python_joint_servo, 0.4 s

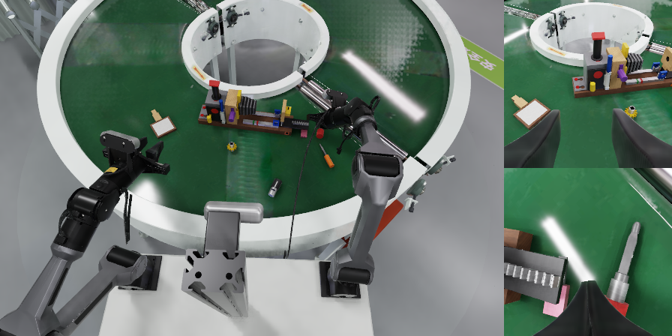R joints -3 124 -92 31 45 -25, 509 -258 50, 41 32 -85, 10 -95 -31, 0. L joints -16 41 -42 1 28 -1, 254 224 281, 89 -25 -38, -27 -96 1, 40. Camera -145 -39 921, 47 1 -88, 4 -100 1
right.servo_j([-0.057, 2.158, -1.603, 0.538, 0.778, -0.432])
right.gripper.move(0.000)
left.servo_j([-0.284, 0.721, -0.727, 0.012, 0.482, -0.019])
left.gripper.move(0.040)

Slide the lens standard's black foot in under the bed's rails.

right.servo_j([-0.061, 2.174, -1.602, 0.601, 0.787, -0.451])
left.gripper.move(0.041)
